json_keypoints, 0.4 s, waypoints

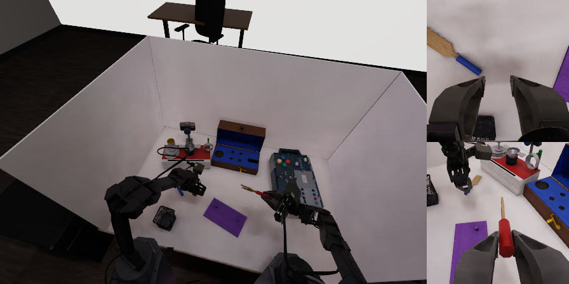R 261 -181 262, 49 75 -44, 84 -54 0, 13. L 329 152 79, 14 8 -99, -30 -95 -12, 34. Camera -66 26 987, 63 3 -78, 9 -100 3
{"right": {"points": [202.0, -271.0, 314.4, 246.5, -171.5, 261.5, 274.6, -189.6, 261.5]}, "left": {"points": [312.1, 142.4, 197.0, 320.7, 126.7, 75.3, 336.9, 178.2, 82.0]}}

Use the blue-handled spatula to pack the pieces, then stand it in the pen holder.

{"right": {"points": [201.8, -270.8, 314.6, 252.0, -175.0, 261.7, 268.8, -185.8, 261.7]}, "left": {"points": [313.5, 159.2, 202.1, 339.0, 148.7, 82.2, 338.8, 202.5, 89.8]}}
